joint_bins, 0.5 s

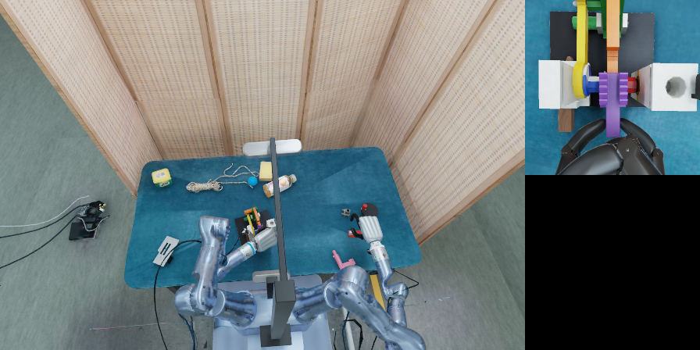R joints -35 -101 75 -92 4 -39 230, 318 -365 193, 36 71 -60, 85 0 52, 27, tips -31 99 111, -51 119 133, -52 87 95, -55 85 65, -70 83 53. L joints -92 -107 34 -103 42 96 68, 331 17 89, 30 6 -95, 25 -97 1, 13, tips 18 102 109, 43 110 135, 38 76 82, 48 74 63, 62 70 51. Camera -181 36 1406, 54 -2 -84, -6 -100 -1

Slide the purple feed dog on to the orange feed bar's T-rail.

128 128 128 128 128 128 128 83 128 128 128 128 128 128 128 128 128 128 128 128 128 128 128 128 129 129 131 129 126 125 0 128 128 128 128 128 128 128 128 128 128 128 128 128 128 128
